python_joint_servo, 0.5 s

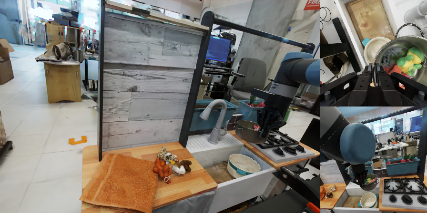R joints -206 -51 102 -136 -86 -97, 600 -128 245, -4 10 -99, 94 -33 -7, 7. Camera 268 480 504, 84 -39 -37, -36 -92 15
arm.servo_j([-3.600, -0.887, 1.777, -2.380, -1.506, -1.688])
arm.gripper.move(0.007)

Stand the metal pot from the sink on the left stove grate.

arm.servo_j([-3.726, -0.785, 1.618, -2.423, -1.449, -1.178])
arm.gripper.move(0.000)
